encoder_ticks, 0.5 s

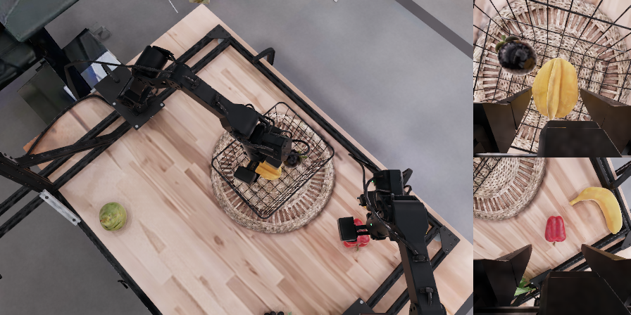R joints -45 85 70 -75 0 -6, 176 -279 146, 0 0 -100, 79 -62 0, 79. L joints 18 114 82 -40 2 4, 132 40 60, 7 -29 -95, -97 -24 0, 78. Camera -141 -138 1179, 20 21 -96, 72 -70 -1
1541,3019,2850,1199,2043,1975,79,2258,3343,2980,1594,2066,2095,78

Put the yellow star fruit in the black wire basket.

1541,3019,2850,1199,2043,1975,80,2258,3328,3014,1542,2066,2095,80
